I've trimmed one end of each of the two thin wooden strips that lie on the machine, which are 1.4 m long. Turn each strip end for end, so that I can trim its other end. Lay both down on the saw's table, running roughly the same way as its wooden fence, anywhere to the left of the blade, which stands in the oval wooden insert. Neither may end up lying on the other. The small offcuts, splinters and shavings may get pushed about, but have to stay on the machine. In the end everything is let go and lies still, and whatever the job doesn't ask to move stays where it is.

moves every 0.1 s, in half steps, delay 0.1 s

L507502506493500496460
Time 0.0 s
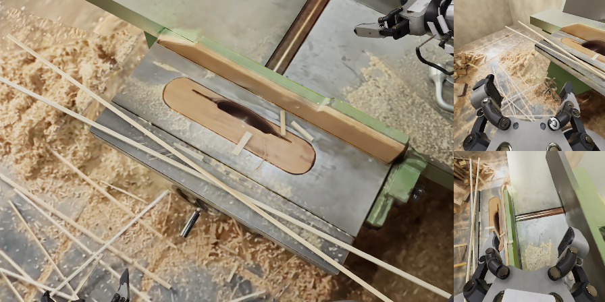C570 R567672384435553554565504576121e650690312 L440700267472530591596503528121e512729177

L515504513484500489460
L527498523477502485460
L532498526472504483460e420478495
L537498530470504483460e406468493
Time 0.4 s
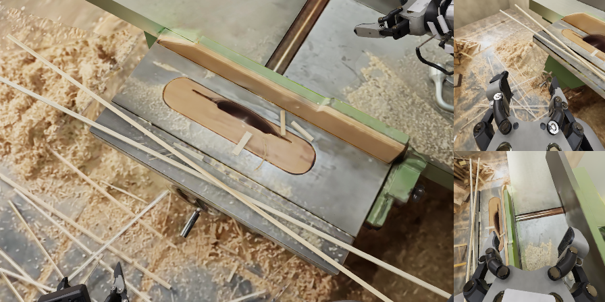C570 R567672384435553554565504576121e650690312 L443702270475545586595496529071e506727178

L538504528467502484460
L541506529467502484473
L541504531467502484486e357402453
L541512525464502487500e356376459
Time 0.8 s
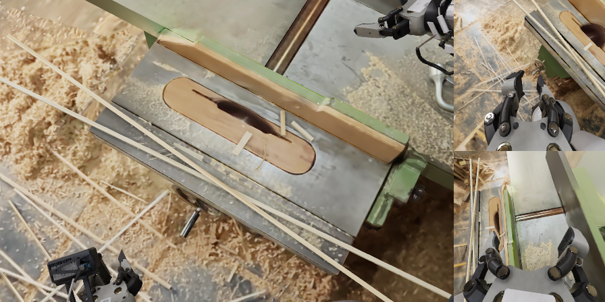C570 R567672384435553554565504576121e650690312 L451703276484566574594488531023e486717177

L539514522464500489500
L546516522464498489500
L549514523464498487500e418368538
L551514524464496489500e434368553
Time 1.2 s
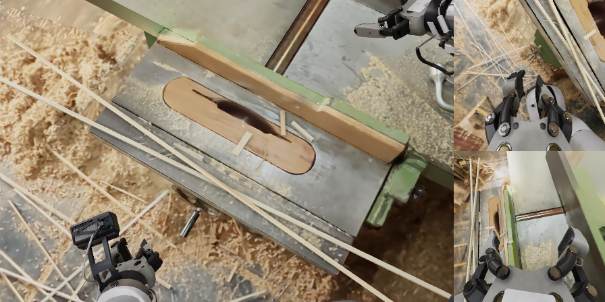C570 R567672384435553554565504576121e650690312 L463707281494585552592484536021e462691178

L549514523463494491500
L558514523467494492500
L562514525471492493500
L547512518478496496500
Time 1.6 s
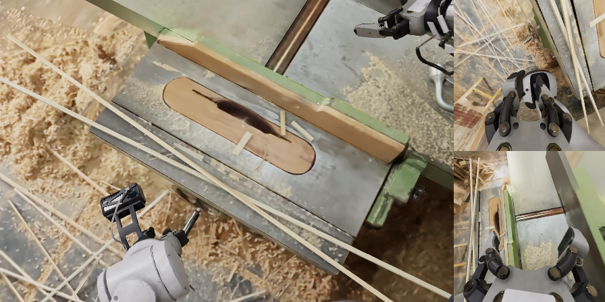C570 R567672384435553554565504576121e650690312 L475711285499595530588487545021e455671191

L545512516480494496500
L558518515478490496500
L566520518478492496500
L559522518479500492500
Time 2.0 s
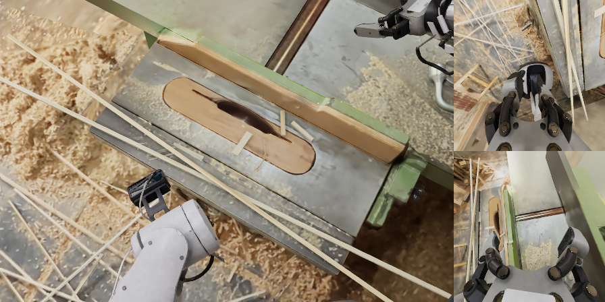C570 R567672384435553554565504576121e650690312 L485714288501598518585490551021e455663202

L538512511489502497500
L514504502498492506500e522342511
L530510503494484505500e548294529
L541518502486474506500e573298555
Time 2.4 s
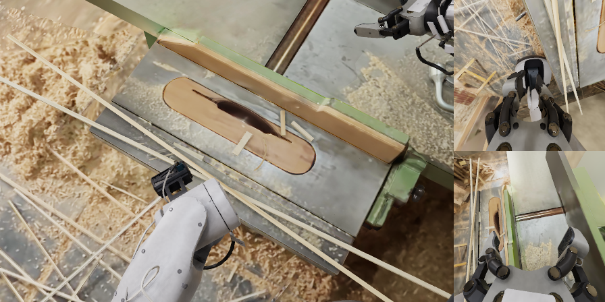C570 R567672384435553554565504576121e650690312 L494717290506599511586489550021e459654211

L521516500487474509500e571342548
L524520503486470511500e580372555
L536522506489470509500e586404561
L552526507488476507500e584436563
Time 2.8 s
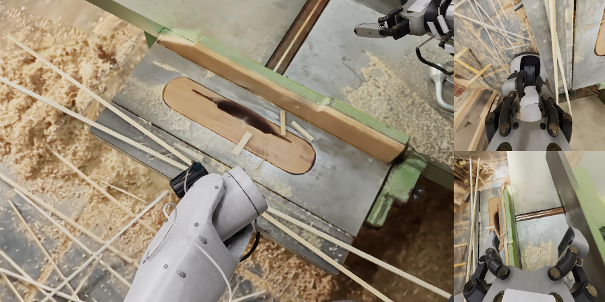C570 R567672384435553554565504576121e650690312 L505721291505600504577494564021e470630220

L532516505492490506500
L536516505497490503500
L553522505498484501500
L564526502496486501500e559484541
